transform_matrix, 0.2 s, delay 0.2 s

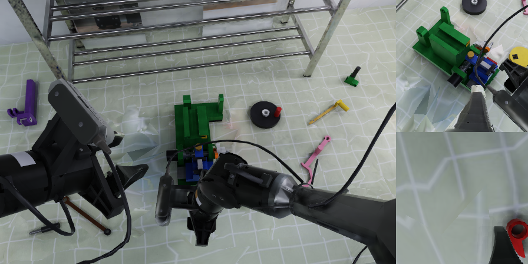R 241 40 39, 4 17 -98, 98 -21 0, 34. L 275 131 298, 41 -61 -68, -84 -55 -2, 56. Camera 92 59 676, 47 -7 -88, -14 -99 0
right matrix: 0.207 0.978 0.037 0.241 0.962 -0.210 0.173 0.040 0.177 0.000 -0.984 0.039; gripper: 0.034
left matrix: 0.359 -0.836 0.415 0.275 -0.574 -0.548 -0.608 0.131 0.736 -0.020 -0.677 0.298; gripper: 0.056

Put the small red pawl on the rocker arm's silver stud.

right matrix: 0.208 0.978 0.035 0.241 0.962 -0.211 0.174 0.041 0.177 -0.003 -0.984 0.024; gripper: 0.033
left gripper: 0.057
